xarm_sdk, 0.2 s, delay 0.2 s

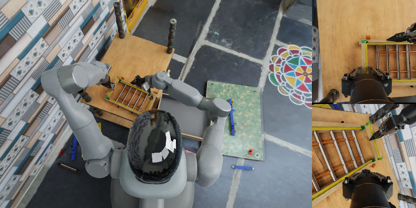R 535 206 406, 25 68 -69, 51 51 69, 0. L 472 325 413, 13 -2 -99, -33 -94 -3, 20. Camera -41 0 1533, 36 2 -93, 9 -100 2
right.set_servo_cartesian([534.7, 205.5, 405.7, 135.0, -12.6, 147.6])
right.set_gripper_position(0)
left.set_servo_cartesian([471.8, 324.7, 413.2, -178.2, -7.6, -19.7])
left.set_gripper_position(176)

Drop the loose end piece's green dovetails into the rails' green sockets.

right.set_servo_cartesian([534.8, 205.6, 405.8, 135.0, -12.6, 147.6])
left.set_servo_cartesian([472.0, 323.7, 407.6, -178.1, -7.6, -19.7])
left.set_gripper_position(0)
